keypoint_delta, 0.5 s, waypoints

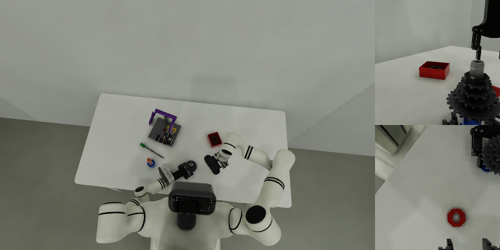R 186 1194 268, 0 100 0, -52 0 85, 49. L 26 1258 249, 79 35 51, 55 0 -84, 43. Camera 1282, 1 92 38, 100 -1 0

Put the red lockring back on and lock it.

R510506502505500498496499503
